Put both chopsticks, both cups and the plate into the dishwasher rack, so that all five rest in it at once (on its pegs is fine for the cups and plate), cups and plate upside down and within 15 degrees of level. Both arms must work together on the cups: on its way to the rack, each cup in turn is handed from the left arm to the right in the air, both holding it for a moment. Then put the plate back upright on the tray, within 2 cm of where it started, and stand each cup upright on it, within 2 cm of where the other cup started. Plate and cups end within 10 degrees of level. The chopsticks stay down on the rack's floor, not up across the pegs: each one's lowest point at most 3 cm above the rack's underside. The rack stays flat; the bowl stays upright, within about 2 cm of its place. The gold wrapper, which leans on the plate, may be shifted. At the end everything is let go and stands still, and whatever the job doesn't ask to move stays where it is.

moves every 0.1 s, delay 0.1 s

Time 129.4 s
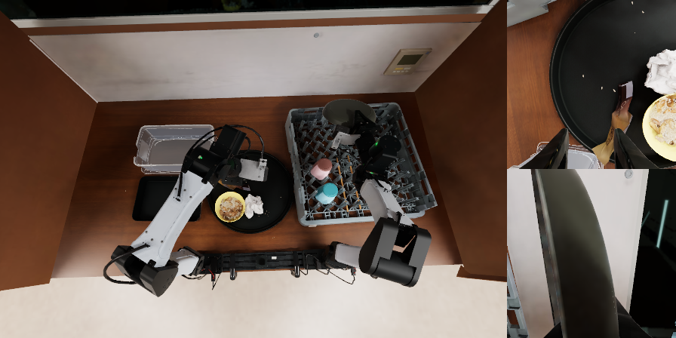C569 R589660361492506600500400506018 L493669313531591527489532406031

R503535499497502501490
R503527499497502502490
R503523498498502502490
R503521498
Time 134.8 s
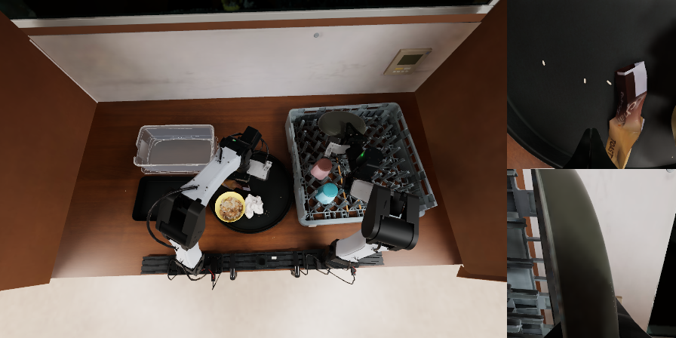C569 R591681363495506600499400506018 L490705323503600508478508403000

R499512500 L500516501501502504500
R499510500 L501513502502502503500
R499511499 L501512501502502502500
R499510499 L501511501502502502500
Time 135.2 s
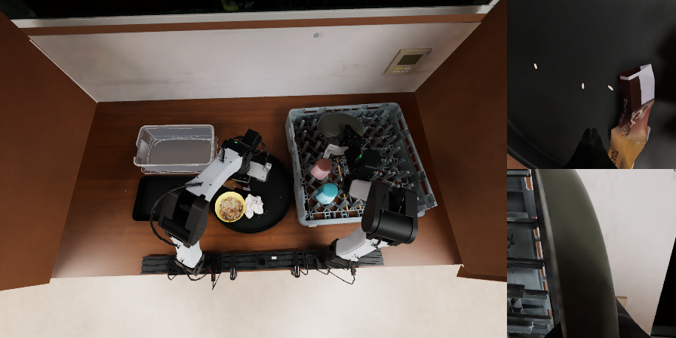C569 R591683363495506600500400506018 L490710323502600508477508403000

R499509499 L501510501501502503500
R499507499 L501507501501501503500
R499507499 L502508502502501502500
R499507499 L502508502502501502500
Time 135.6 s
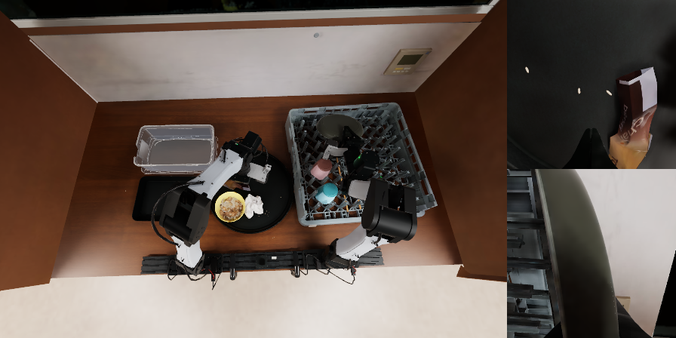C569 R591685363495506600500400506018 L490712323502600507477508403000

R499507500 L502507501
R499506499 L501505501
R499504499 L502503502502501502500
R499503499 L502502502502501502500
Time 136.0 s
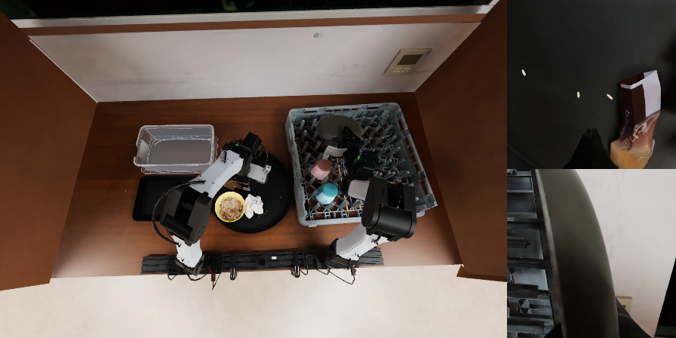C569 R591686363495507600500400507018 L490714323502600507477507403000

R499503499 L502501502502501502500
R499503499 L502501501502501502500
R499503499 L501501501502501502500
R499503499 L502501501502501502500
R499502500 L502500502502501502500
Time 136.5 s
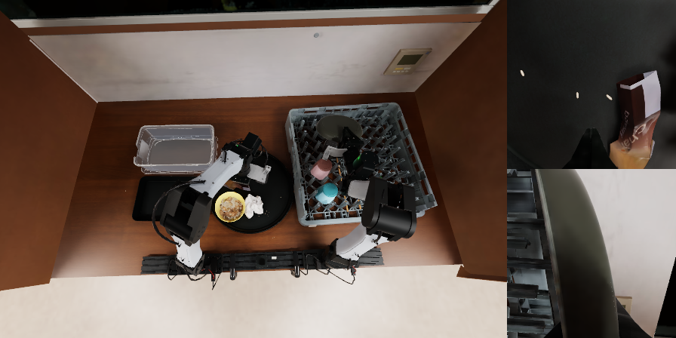C569 R591686363495507600500400507018 L489714323501600507477507403000

R499502500 L502500502502501502500
R499502500 L502500503502501502500
R499502500 L502500503502501502500
R499502500 L502500503502501502500
R499502500 L502500503502501502500
R499502500 L502500503502501502500
L502499503
L502498503
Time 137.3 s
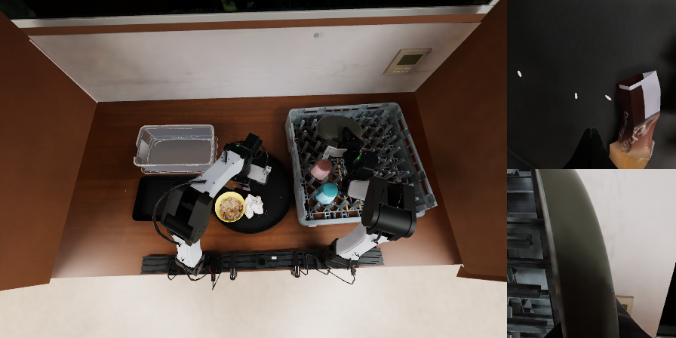C569 R591687363495507600501400507018 L490714323500600507476507403000

L502498503
L502498503
L502498503
L502498503
L502498503
L502498502
L502498502
L501498502
L501498502
L501498502
L501498502
L501498502
L501498502
L501498502
R500501500498500500514 L501500502
R500501499496500500500 L501501502
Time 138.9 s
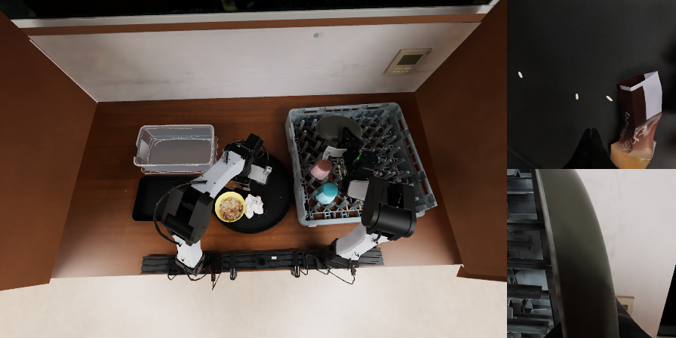C569 R591687363495507600501400507019 L490714323499600508476508403000

R500503499492500499510 L501506501
R500498499491499498500 L500510500
R501489500490499496513 L499516498
R501484503490499495513 L497520495
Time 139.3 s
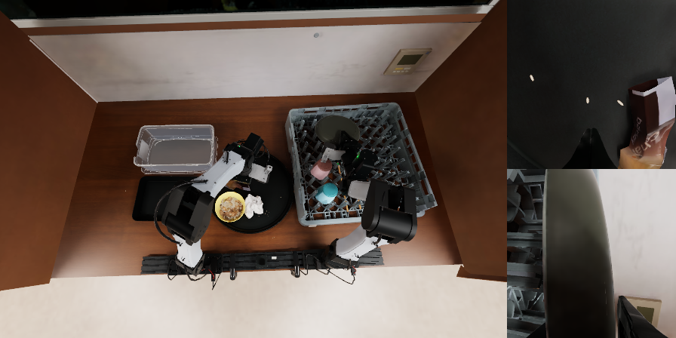C569 R590695361494526596505404526036 L491715326501599512476511404000

R502481504490499494518 L495522491497500502500
R503484505490499493512 L494523489496500502500
R503486505489499493517 L494519489496500502500
R503488505488499494511 L494516489496501502500
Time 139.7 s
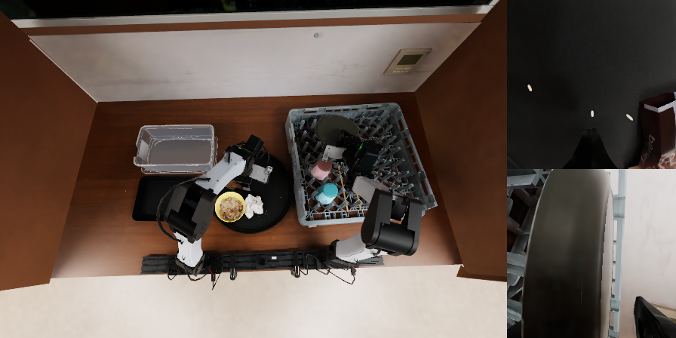C569 R590696360494544590503410544059 L491720326501599512476512404000

R504490503487499494515 L494512490497500502500
R505490503487499494510 L495510490497500502500
R504491501486499494513 L495509490497500502500
R503492500486498494509 L495508490497500502500
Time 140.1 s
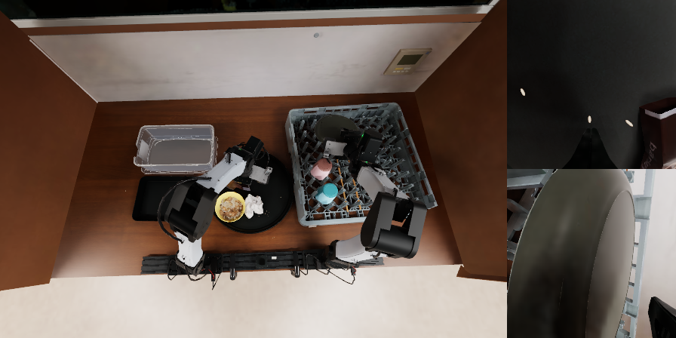C569 R590697360494561579502421562077 L491721326501599512476512404000

R503492498489498494508 L495508490496500501500
R504493496491498495500 L495508490497500501500
R504493494495498496500 L495508490497500501500
R503490495499498497500 L495508490496500501500
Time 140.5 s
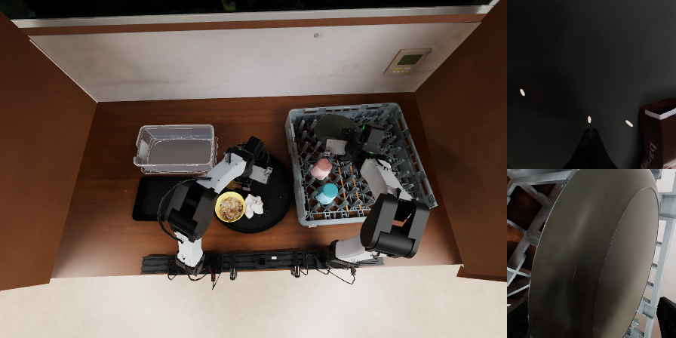C569 R590697356496572569500431572084 L491721326501599512476512404000

R503488495501498497500 L495507491496500501500
R503487493501498498500 L495507491497500501500
R503487490502498498500 L495507491497500501500
R503488489 L495507491497500501500
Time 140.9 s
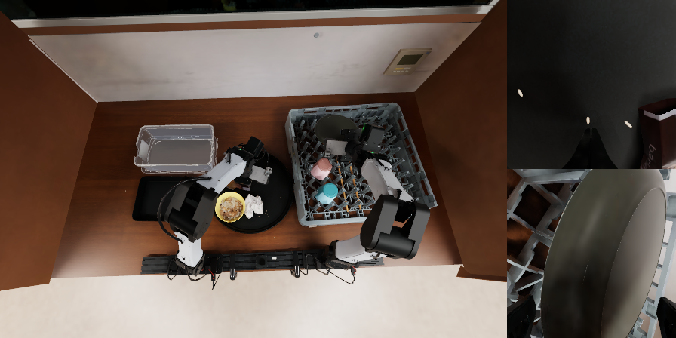C569 R590696355496573569498431573084 L491721326501599512476512404000

R503491490 L495507491497500501500
R503492491 L495507491496500501500
R503493491 L496505493
R503493492 L498503495
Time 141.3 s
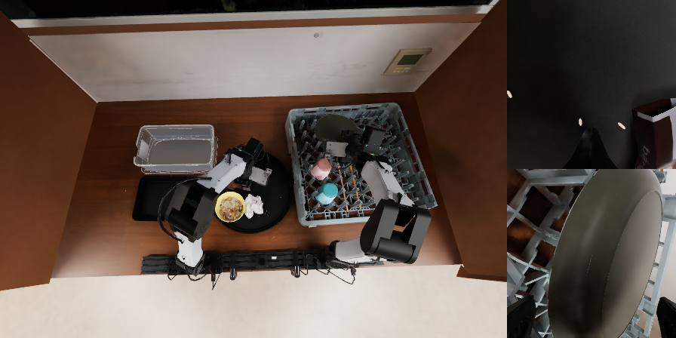C569 R590696354496572569497431572084 L491722324500599511476511404000

R503493493 L498503495
R503493494 L498503495
R503494494 L498503495
R503493495 L498503495
R504493495 L498503496
R504493495 L499502497
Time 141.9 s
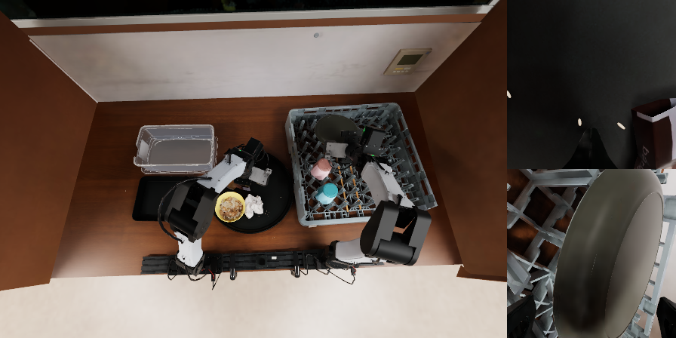C569 R590696353496572569497431572084 L490722324500599510476510403000

R504493495 L500502497
R503493495 L500501498
R503493495 L500501498
R502494496 L500501498
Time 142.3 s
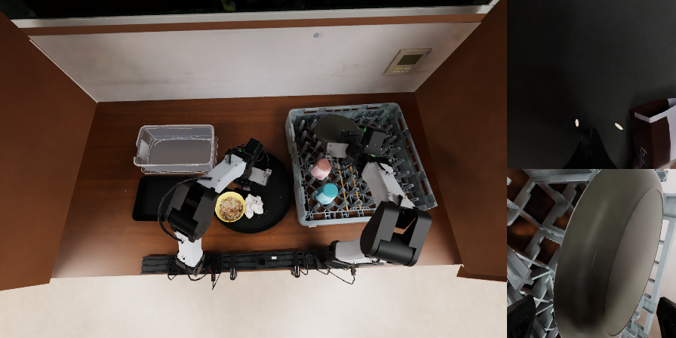C569 R591695353497572569497431572084 L490722324500599510476510403000

R501497496 L500501498
R501497496 L500501498
R500497496 L501501498
R500497497
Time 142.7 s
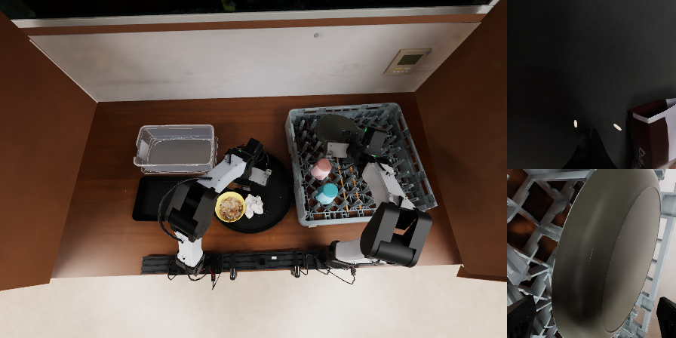C569 R591695353497572569497430572084 L490723324500600509476509403000

R500497497
R500497497
R500497496
R500497496
R500497497
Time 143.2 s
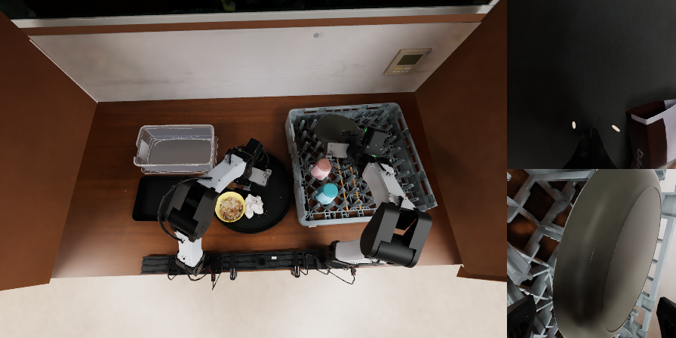C569 R591695353497572569497431572084 L490723324500600509476509403000

R500498498
R500498498
R500498498
R499498498
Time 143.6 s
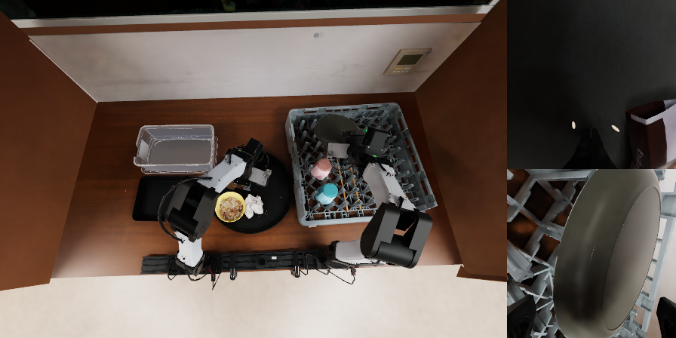C569 R591695352496572569496431572084 L490723323500600509476509403000

R500498498
R500498498
R500498499
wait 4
R500498499
hold
hold
hold
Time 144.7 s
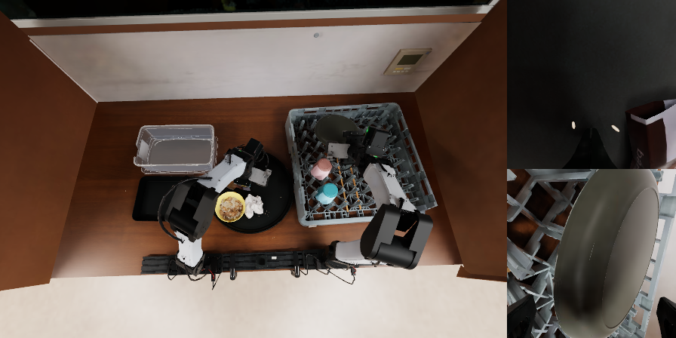C569 R591694352496572570496430572084 L490723323500600509476509403000

hold
R500502500 L499500499
R500504501 L499500498
R500506504 L498500494
R499508507 L498498491
R499509513 L498496489
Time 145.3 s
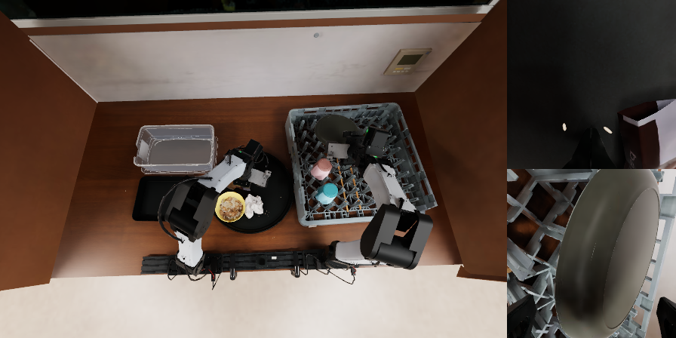C569 R591694353496571570496430571084 L490724322500600507476507403000

R499511516 L497495487
R500509515 L499495490
R500500519 L500495491
R499494521 L500495491
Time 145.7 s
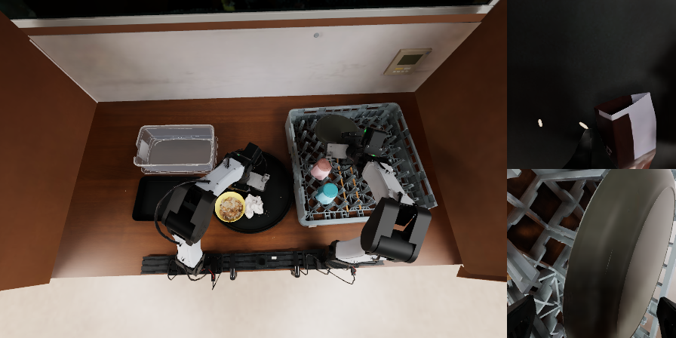C569 R591698354496573568497432573084 L488724318499600507475507403000

R499495522 L500494490
R498497518 L501494494
R497498516 L501494495
R497497515 L501494494503499499500
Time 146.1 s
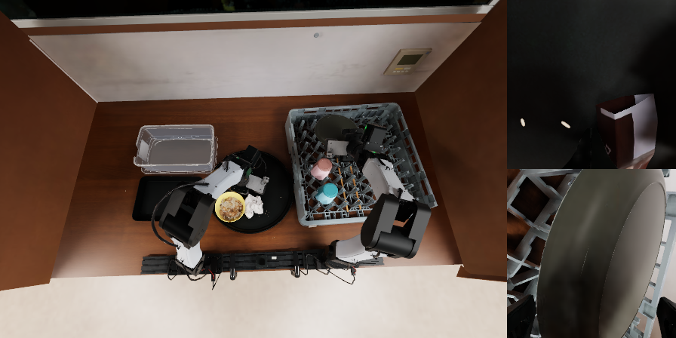C569 R591697356496573569496431572084 L487724316499600506475506403000

R497497515 L501494493503499499500
R498498513 L501494495
R498499512 L501494496
R498499511 L501494498503499499500
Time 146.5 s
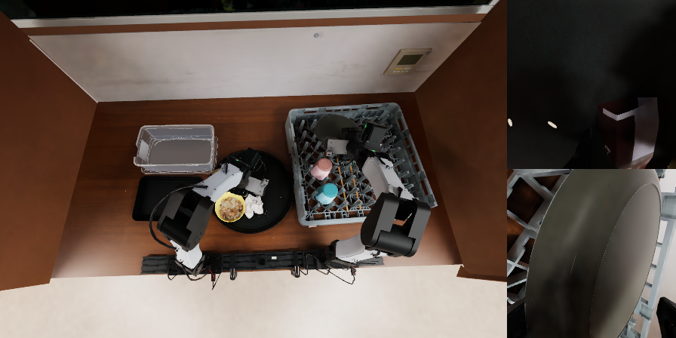C569 R591696357495572569496431572084 L487724314499600507475506403000

R498499511 L502494499
R498499511 L502494501
R498499511 L502493501
R498499511 L502493501
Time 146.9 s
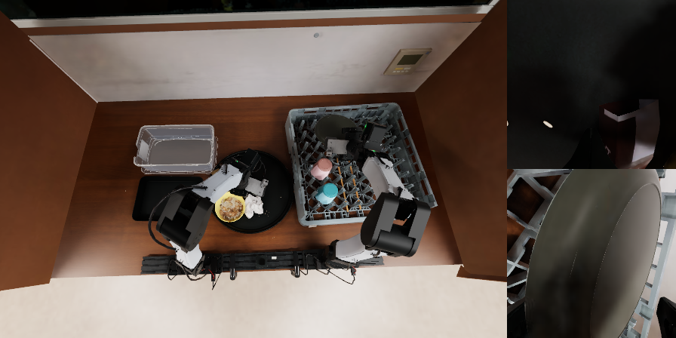C569 R591696358495572569496431572084 L487724313499600507475506403000

R499500508 L502494501
R500500505 L502493501503499499500
R501499503 L502493501
R500498503 L502494501
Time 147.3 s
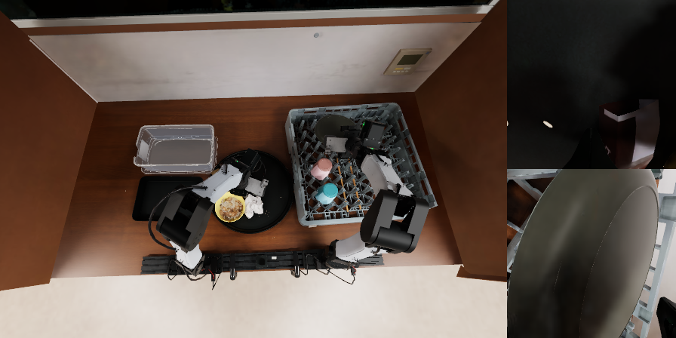C569 R591697359496572569496431572084 L487724313499600507475506403000

R500498503 L502494501
R500499502 L502494501
R500499502 L502494501
R500499502 L502493501
R500499502 L502494502
R500499502 L502494503
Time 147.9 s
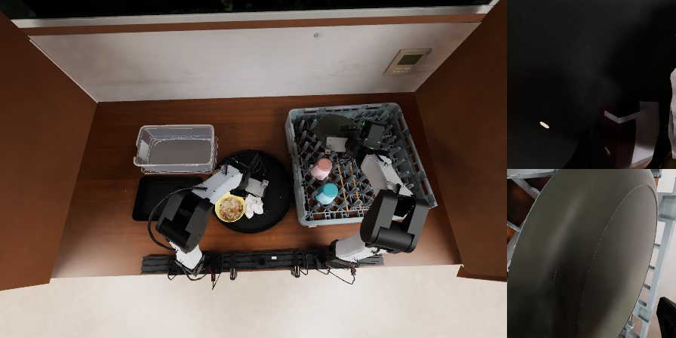C569 R591697360496572569497431572084 L487724312499600507475506403000

R500499502 L502494504
R500499502 L502494504
R500499502 L502494504
L501494504
L501494504
L501494504
L501495503
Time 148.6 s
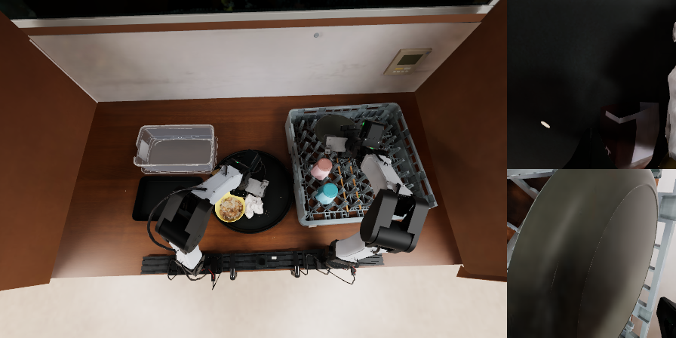C569 R591697360496572569497431572084 L487723313500600507476507403000

L501495504
L501495504
L501495504
L501495504
L501495504
L501496503
L501497503
L500498502
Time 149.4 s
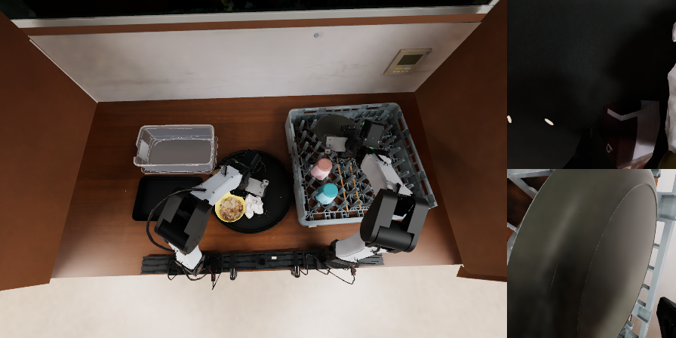C569 R591697360496572569496431572084 L487723313500600508476508403000

R500498500501500500500 L500495503
R500498500503500500500 L500491504
R500495499507500501500 L501481507
R499496495509500502500 L503471510
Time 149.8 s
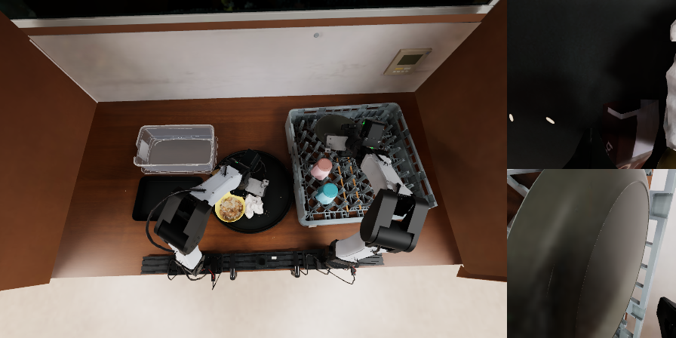C569 R592694363498567574496426567084 L487722312499600506476506403000

R497501489510500503491 L506458517504500498514
R497499487511500504491 L507450518506500496506
R498498487508499504495 L506459516506500496500
R498499487507499504494 L507459512507499493500
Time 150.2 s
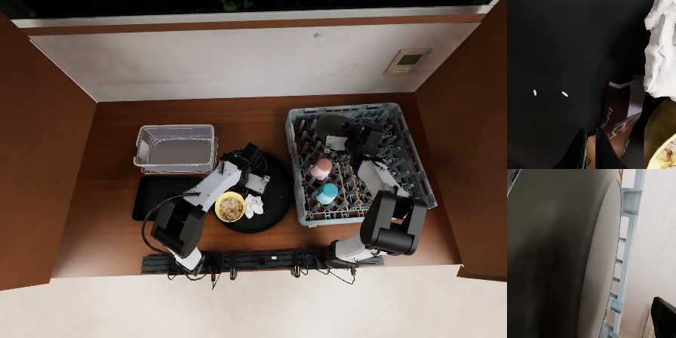C569 R591692364497556583496417556076 L488710314500600509476509403003

R498499489509499504494 L506458508506499492506
R499500489509499504500 L507456506506499491506
R500502489508500504493 L509451507507499488511
R500503489508500504493 L508451505507498487509
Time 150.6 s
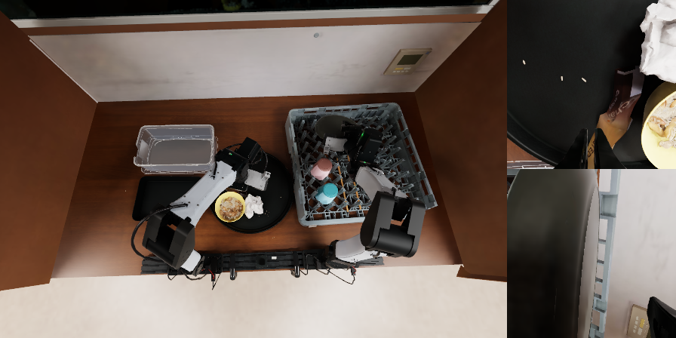C569 R590689365496543590496410543068 L489698314506599514476516404011

R500505490507500504500 L507449503507497486505
R500509491506499504492 L507447503508497485509
R501513492506499504493 L507447502508497485509
R502518492504500504500 L507450502507498486500
